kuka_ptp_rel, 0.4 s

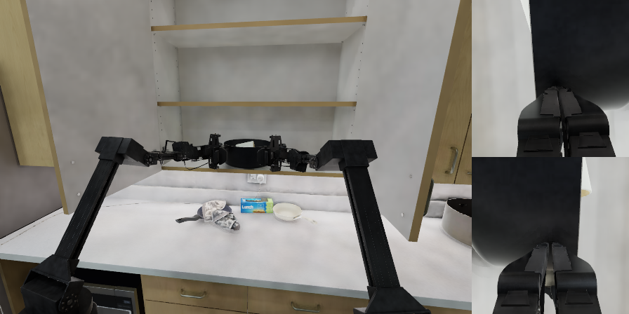R joints 13 36 -25 -77 -19 -15, 701 -99 429, 87 48 -10, 10 4 99, 0. L joints -11 36 -28 75 -19 18, 700 78 435, 86 -51 -9, -8 5 -100, 0. Camera -282 -85 644, 96 12 -24, 12 -99 0

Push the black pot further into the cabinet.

R: PTP_REL {A1 -0.27, A2 2.96, A3 -5.20, A4 -6.84, A5 0.06, A6 7.12}
L: PTP_REL {A1 0.18, A2 2.94, A3 -5.37, A4 7.32, A5 0.17, A6 -7.65}
